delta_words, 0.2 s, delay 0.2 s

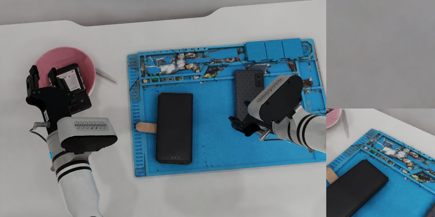R 171 836 254, -38 83 41, 71 -3 71, 42. L -228 720 296, -37 17 91, 72 67 17, 32. Camera 939, 0 95 30, 100 0 0

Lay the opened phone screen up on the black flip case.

R right 42 up 5 away 3 tipaway 0 open 1 L right 15 up 4 near 3 tipnear 5 ccw 1 tipleft 8
